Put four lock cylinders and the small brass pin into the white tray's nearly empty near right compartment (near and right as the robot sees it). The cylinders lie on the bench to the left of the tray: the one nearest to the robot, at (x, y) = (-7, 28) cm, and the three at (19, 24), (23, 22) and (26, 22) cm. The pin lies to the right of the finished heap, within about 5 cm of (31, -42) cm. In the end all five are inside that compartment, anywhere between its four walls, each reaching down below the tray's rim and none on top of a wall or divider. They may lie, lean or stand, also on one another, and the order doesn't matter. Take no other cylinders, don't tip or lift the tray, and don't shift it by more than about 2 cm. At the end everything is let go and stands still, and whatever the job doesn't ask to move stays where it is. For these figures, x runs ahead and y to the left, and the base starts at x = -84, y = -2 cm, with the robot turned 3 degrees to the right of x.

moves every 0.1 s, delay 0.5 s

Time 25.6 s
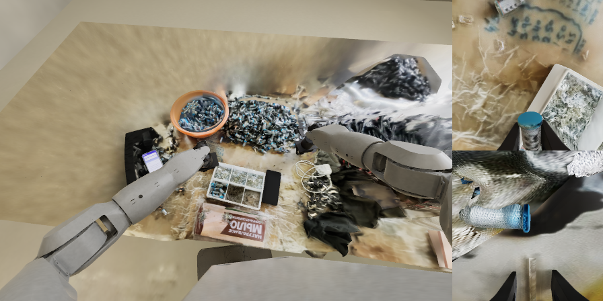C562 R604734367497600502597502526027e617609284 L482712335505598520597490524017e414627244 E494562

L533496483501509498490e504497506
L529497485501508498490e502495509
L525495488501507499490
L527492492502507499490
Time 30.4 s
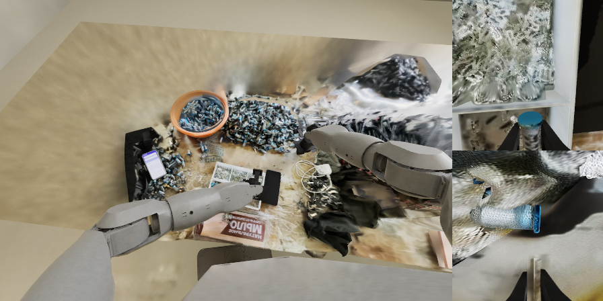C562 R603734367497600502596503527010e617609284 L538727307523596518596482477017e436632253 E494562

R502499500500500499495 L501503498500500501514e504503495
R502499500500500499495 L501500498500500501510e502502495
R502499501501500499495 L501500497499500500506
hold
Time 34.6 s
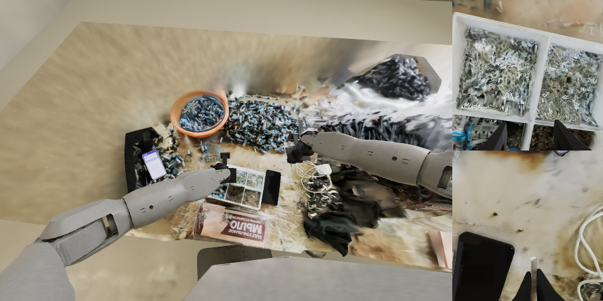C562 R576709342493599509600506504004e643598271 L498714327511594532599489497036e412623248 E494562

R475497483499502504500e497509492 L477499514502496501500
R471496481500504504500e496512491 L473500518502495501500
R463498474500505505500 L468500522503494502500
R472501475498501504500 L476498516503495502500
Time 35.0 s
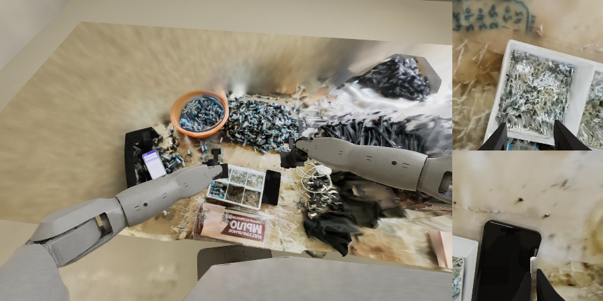C562 R569711332492599509600508498004e643600269 L489715334507593536600492503036e410622248 E494562

R473499478499501504500 L477498515503496501500
R471496480501504503500 L476499517503496501500
R466496477501505504500 L468500521503494502500
R475496484499502504500 L478498515502496501500
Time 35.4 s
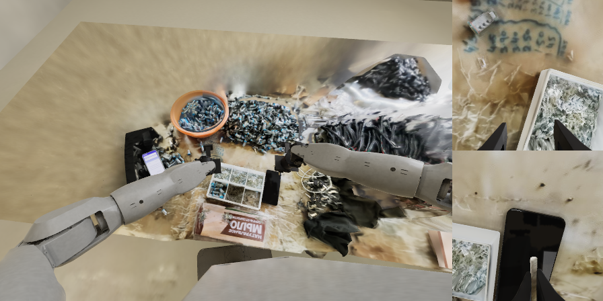C562 R562710328491599511599510492004e643603267 L480716339503592538599493508036e408621248 E494562

R472498480499501504500 L478499516502496501500
R470497479500503504500 L474501518503496501500
R464497474500504504500 L468503522503495502500
R473497482500501504500 L480499515502497501500
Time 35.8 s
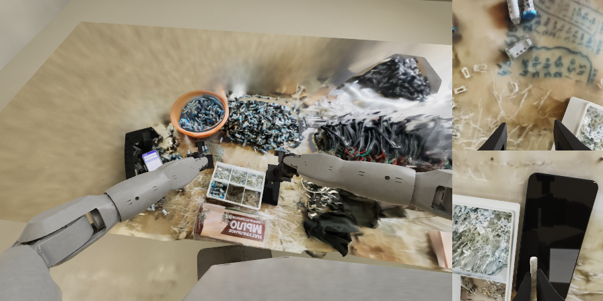C562 R553711320490599513598512487004e641607265 L471716345499591541599494514036e407619248 E494562

R472497484500500504500e491511495 L484501515502497501500
R474498485500502503500 L485504515502498500500
R475500483500502503500 L484505516502498501500
R477499483500501503500 L486503514502498501500
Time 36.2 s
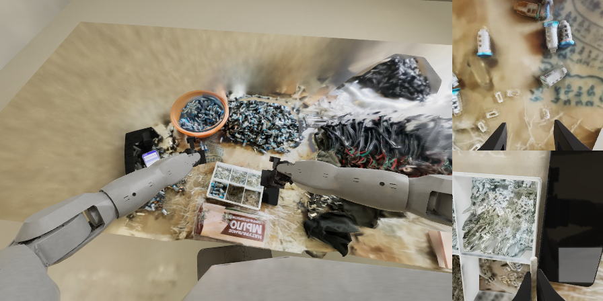C562 R545712312489599513597513482004e639610263 L460718352496590544598495519036e407618249 E494562

R479497487500500503500 L491501511
R483498492 L497502508501499500500
R486500496500500502500 L498503507
R487500497 L500504507
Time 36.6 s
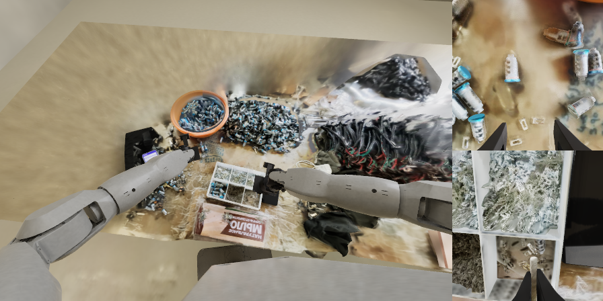C562 R537713305488598514596515479004e635615261 L452720357493589545597496523036e408618251 E494562

R488500496500500503500 L500503506501499500500
R490500497 L499502505
R491501497e496498506 L500503505
R489500497500501502500e495498507 L499503505
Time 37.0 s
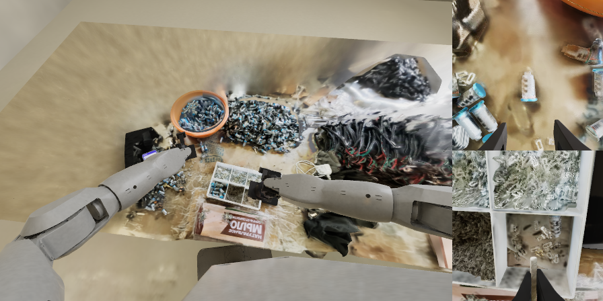C562 R532714302487598514596516478005e633617260 L449722360492589546597496524036e409618252 E494562

R490497499 L500501504
R491492507 L502498502e503502498
R493493506 L502498501
R494494504 L503499500
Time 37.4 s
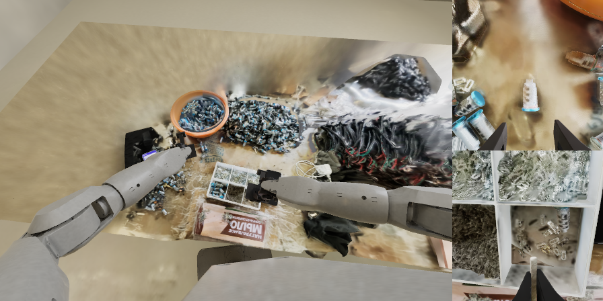C562 R531717298487598513596516477005e632618261 L448724362491588546597496525036e411619253 E494562

R495495502 L503501497
R497496501 L503501497
R498497501 L502500499
R499498500
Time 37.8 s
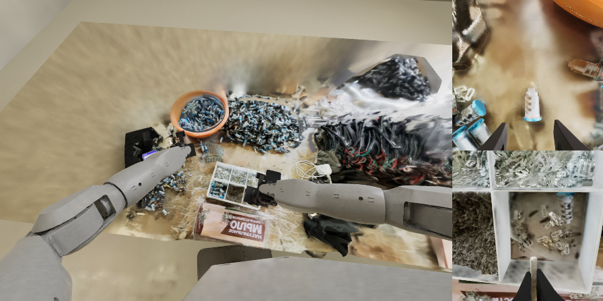C562 R530717298487598513596516477005e631619261 L447722365491588548596496526036e412620254 E494562

R499498500 L501498501
L500498500
L499498500
hold
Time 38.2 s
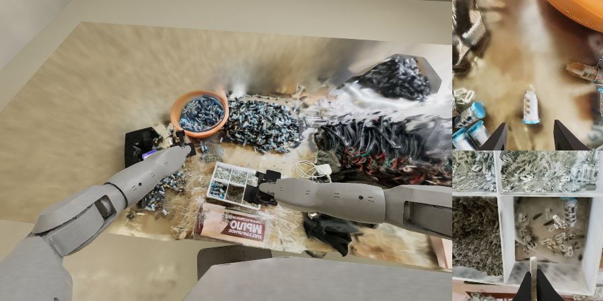C562 R529716299486598513596517476005e631618261 L448723364491588547597496526036e412620254 E494562

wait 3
R497506505 L500506501
R494513510 L499513503
R494519509 L499515504500499500500
R495518505 L503512503
R498517502 L503508504
R499510501 L502503503
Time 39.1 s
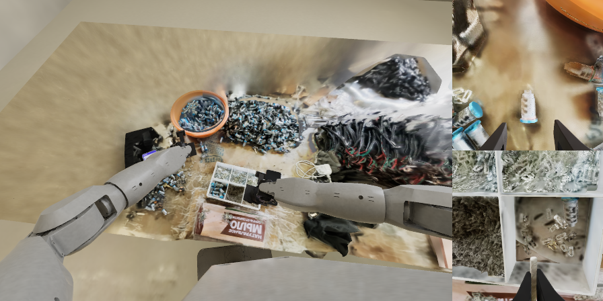C562 R528717299485598513596518477005e630619262 L448724364492588547597496525036e413620254 E494562

R500508500 L501502503
R500509499 L500502503
R500510498 L500502503
R501510498 L502502503
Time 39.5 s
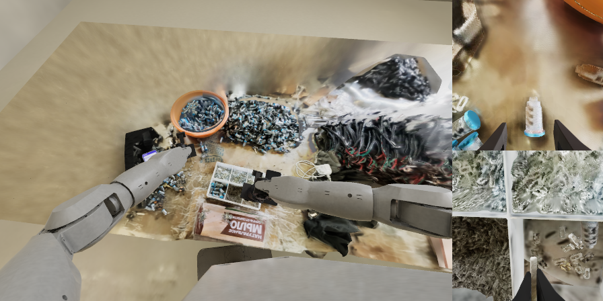C562 R526723304484598514595519476005e626621263 L448729365491588547596496526036e417622255 E494562

R501507497 L502501503
R501507498 L502501503
R500507499 L501501503
R500507499 L500501503
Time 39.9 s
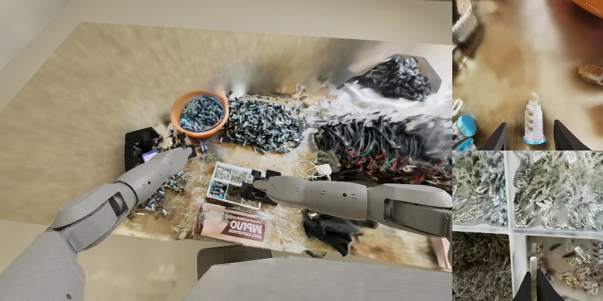C562 R525726305485598514595519476005e624623263 L447731366491588546596496526036e419622256 E494562

R501505497500499499514 L501499502501500500495
R502503497500499499511 L501499501501500500495
R502501497500500500507 L500498501500500500490
R500500498 L500498501500500500490
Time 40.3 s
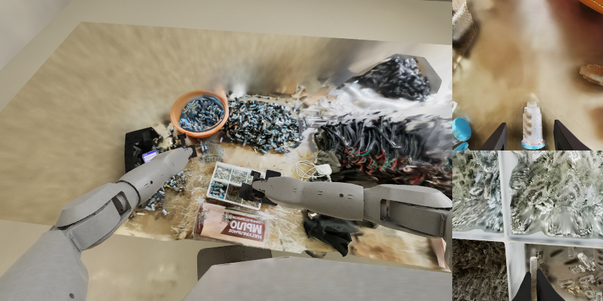C562 R525729305485598514595519476005e622624263 L448733366491588546596496526036e421623257 E494562

R501501497 L500498501500500500490
R501501497 L501499500500500500490
L501498501500500500491
L501499500500500500492
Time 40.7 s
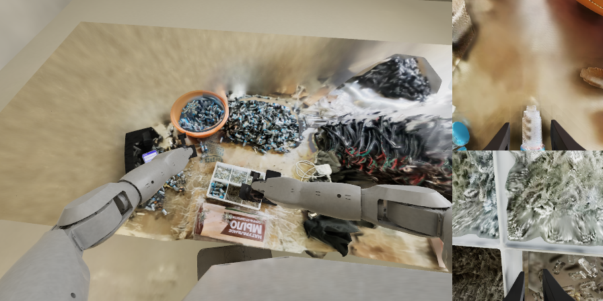C562 R525730305485598514596518477014e622624263 L447733366491588547596496526025e421623257 E494562

L501498500500500500495
L501499500500500500495
L500499500500500500505
hold
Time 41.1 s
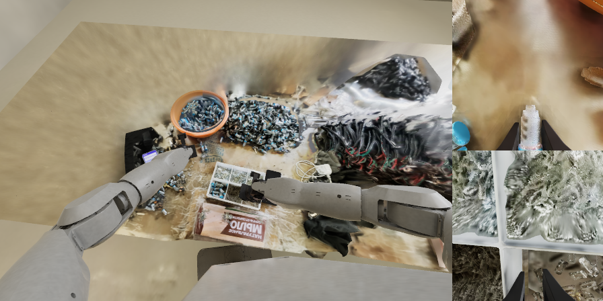C562 R525730304485598514595518477014e622624263 L447733366491588547596496526017e421623257 E494562

hold
hold
hold
hold
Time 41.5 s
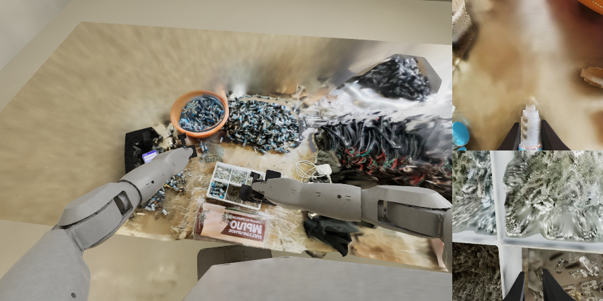C562 R525730304485598514596518477014e623623262 L448733366491588547596496526017e419622256 E494562

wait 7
R502488498 L500489498500500500490
R503477497 L501479495
R507464495 L506466491500502499490
R515457496 L502461486499502500490
R526464499500501500536 L507466483499503500490
R532474501500501499536 L515474480499504499490
R535481499500500499522 L521479478498504499490e487499485
R524488499500500499505e520487491 L516487485499503499490e494502488
R524490499e519488490 L518494483499503499490
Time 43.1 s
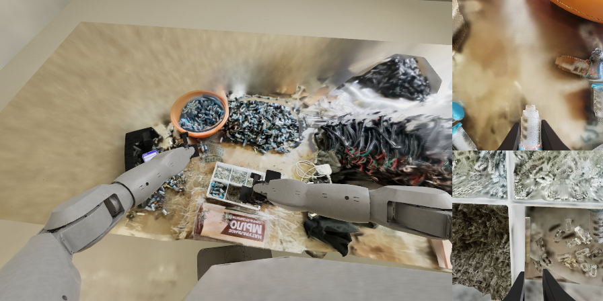C562 R527718300484598513596519478021e629619261 L452721362493588546597496523017e413620253 E494562

R527491499 L522495479498504499490
R533491493 L528493476497505499490
R529495495 L519495483498504499490
R530495498 L518496484498504499490
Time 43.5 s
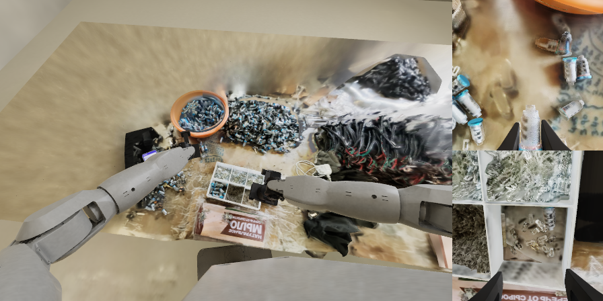C562 R539711301485598514596518477050e639613259 L460714356496589546598495519017e407619249 E494562

R530494497 L521497482498504500490
R533493496 L527497477498505499490
R527495497 L521498483498504499490
R529496498 L521499483498504499490
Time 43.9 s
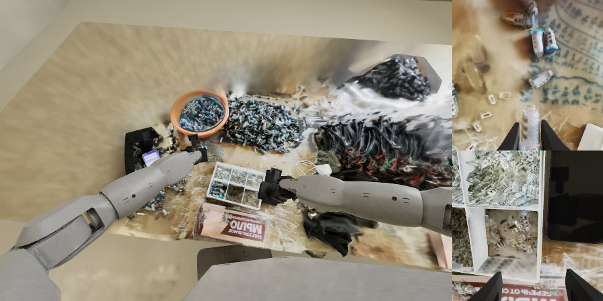C562 R550709300486598514596518477050e647607255 L470712348500590543599494512017e407620247 E494562

R530494497 L525497482498505499490
R533493496 L530496478498506499490
R527495497 L524496485499504499490e506506495
R530496498e514486484 L523498483498504499490e507507494
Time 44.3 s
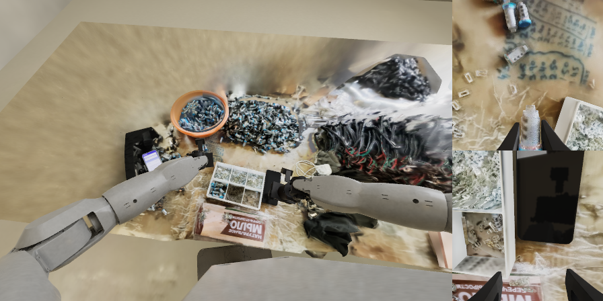C562 R559707299485598514596518477050e653601252 L477712341504591541600493507017e407621246 E494562

R530494497e514484483 L526499479497505499490
R533496493 L530497478498506499490
R527498492 L523495486499504499490
R523497497 L523496485499504499490
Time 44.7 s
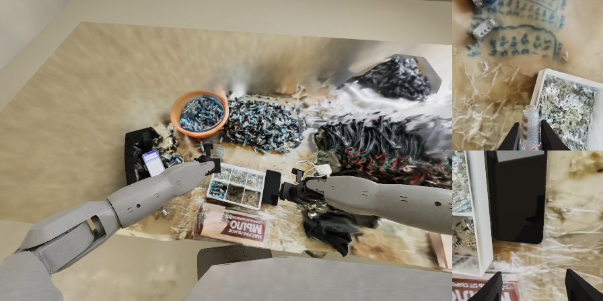C562 R571705299485598514596518477050e659595247 L488712334507592538600492500017e409623245 E494562

R518496498 L525497481498505499490
R518496498 L530498477497506499490
R515496498 L524497483498504499490
R510497499 L525496485499503498490
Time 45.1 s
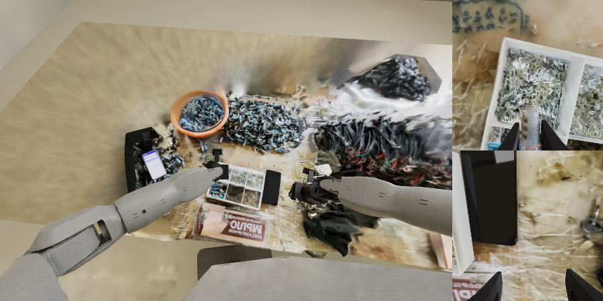C562 R581704298485598514596518477050e664589243 L498712327511593535599490494017e411625243 E494562

R502498499 L526497482499504499490
R499498499 L530498479498505499490
R498498499 L523499483498504499490
R498499500 L525499485499504499490
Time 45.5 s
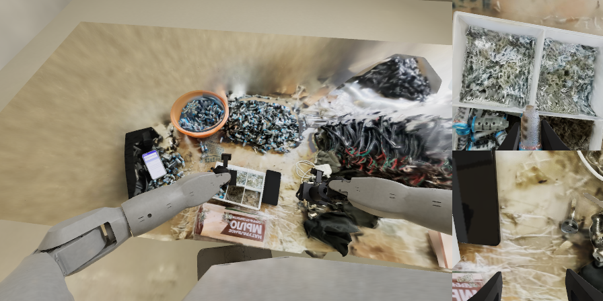C562 R586703297485598514596518477050e666586241 L506712320514594532599489488017e414627243 E494562

Re500502496 L526502484499504499490
Re500502495 L528503483499504499490
R501500497 L529512485498503499490
R501500498 L527519489498503499490
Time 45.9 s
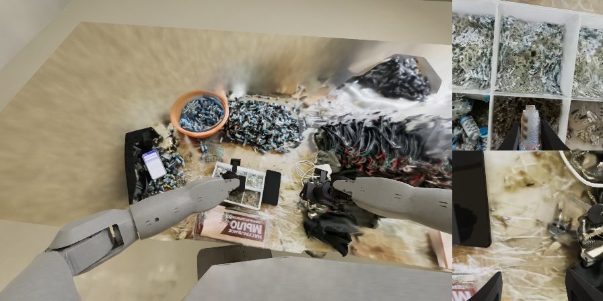C562 R588703297485598514596518476050e667585240 L517712312517594529598487483017e418630243 E494562

R502498502 L517515495
R501497502 L509514501
R500497501 L505515505
L501516507
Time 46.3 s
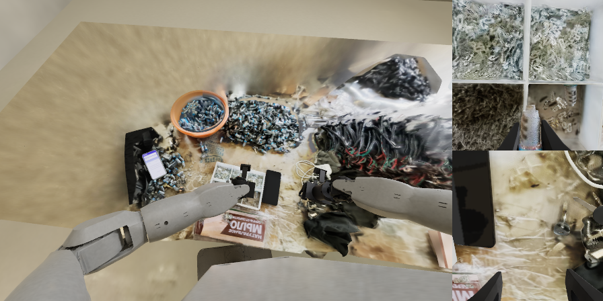C562 R587703297485598514596518477050e667585240 L527716307520595526597486478017e424632243 E494562

L501508504
L503505504
L504505504
L502507504
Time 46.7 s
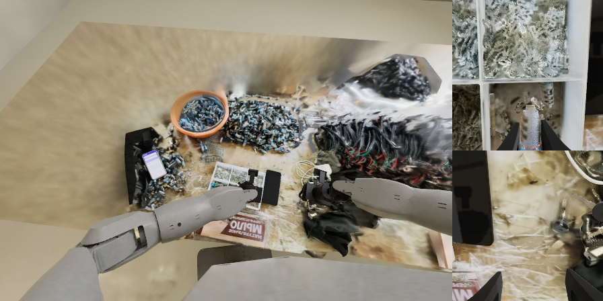C562 R587703297485598514596518477050e667585240 L531722306521595525596485477017e430635244 E494562

L501506503
L501503503
L501503503
L502504503e506502496
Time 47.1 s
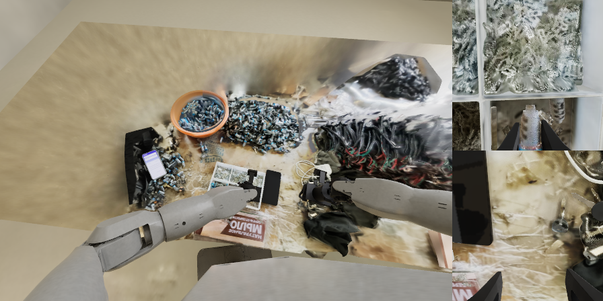C562 R587703297485598514596518477050e667586239 L532727307520595524596485477017e432635245 E494562

L501503503e506502496
L501501500500500500514
L501499500500501500510
L500498502500500500508
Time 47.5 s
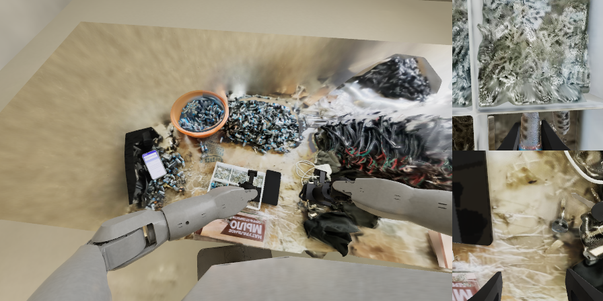C562 R587703297485598514596518477050e667586239 L532730308520595525596486477017e434636244 E494562

L500498502
L499498501
L500497501
L499498501
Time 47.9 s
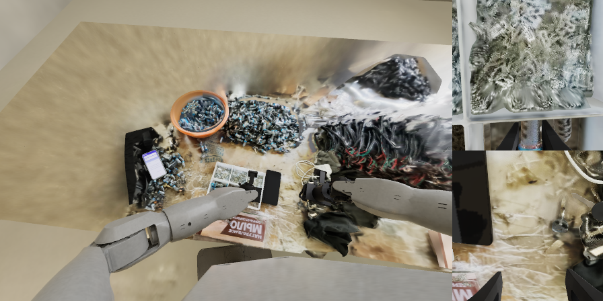C562 R587703297485598514596518477050e667586239 L533731308520595525596486477026e435637244 E494562

L499498501
hold
hold
hold
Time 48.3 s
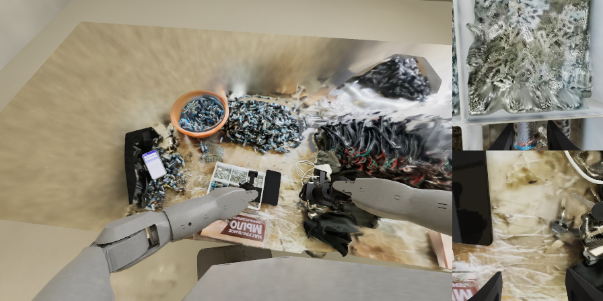C562 R587703297485598514596518477050e667586239 L533731308520595525596486477026e434637244 E494562

hold
L497488497
L495477494
L489463494500499500500
L479459495500498501500
L470470502500496501500
L465483508500495501500e476493490
L462490511499495502500e478493490
L476495505499497501500
L478498505499497501508
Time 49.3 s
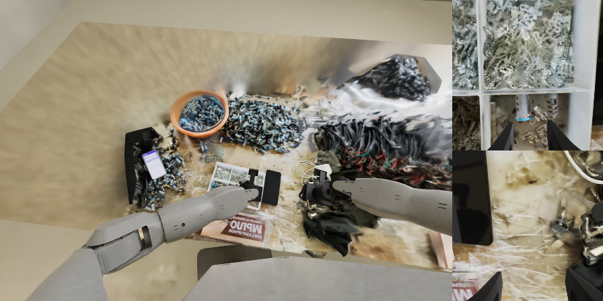C562 R587703297485598514596518477050e667586239 L530718306519595525597486478026e429635242 E494562

L473499509499495501508
L467498513499494501505
L473499511500496501500
L473501510500496502500
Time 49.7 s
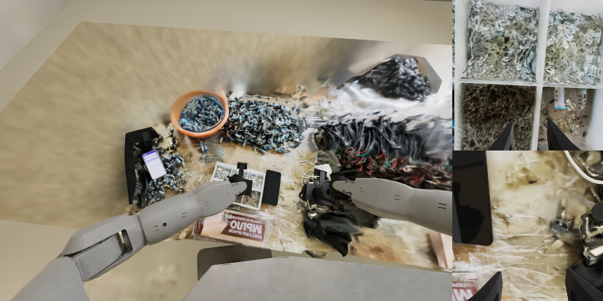C562 R587703297485598514596518477050e667586239 L516713311515595527598488485028e420632240 E494562

L471501513500494502500
L468500516499493501500
L477498513500495501500
L473499513500495502500
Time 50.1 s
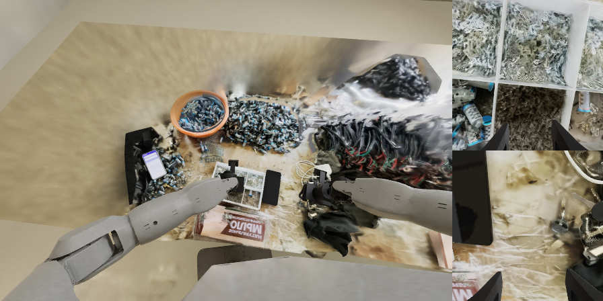C562 R587703297485598514596518477050e667586239 L507712314513596526599489490033e416631239 E494562

L471500513500494501500
L466501515500493501500
L475499512500495502500
L474500512500495502500
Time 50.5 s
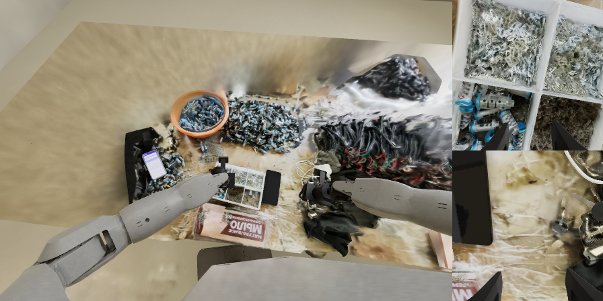C562 R587703297485598514596518477050e667586239 L497713319510596526600491497033e412629238 E494562

L472500514500494501500e491489506
L467499517500493501500e490488506
L474497515500495502500
L473499513500495502500
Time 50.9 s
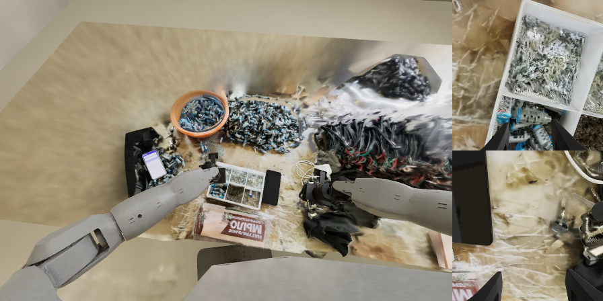C562 R587703297485598514596518477050e667586239 L485714324505596526600493505033e409626238 E494562

L472500513500495502500
L467500516500494502500
L477499512500496501500
L474498514500495501500
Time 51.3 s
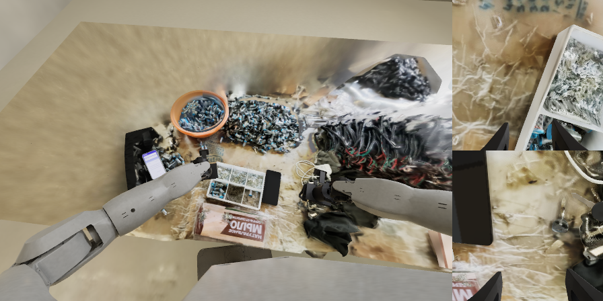C562 R587703297485598514596518477050e667586239 L476714329502597526599494512033e406624239 E494562

L471501514499495501500e494490507
L467502517499494501500e494489508
L475498514501496502500
L478502512501497501500
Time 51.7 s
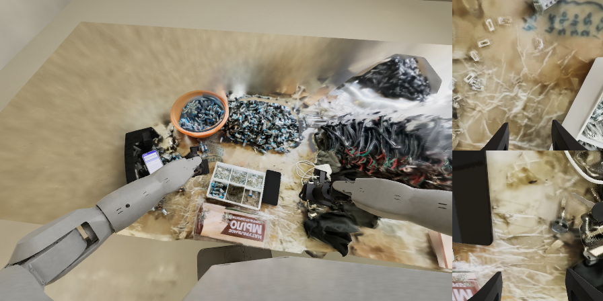C562 R587703297485598514596518477050e667586239 L465715334498597526598497519033e404622240 E494562

L481505511500497500500
L479507511500497501500
L484505509500498501500
L490502508500498501500
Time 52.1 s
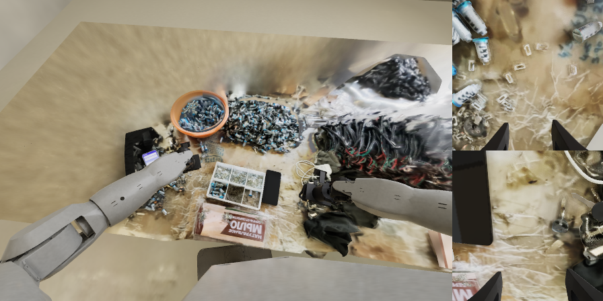C562 R587703297485598514596518477050e667586239 L455715339495597525597498525033e403620242 E494562

L494503507
L498504506e503496508
L499505505e503496508
L498504505
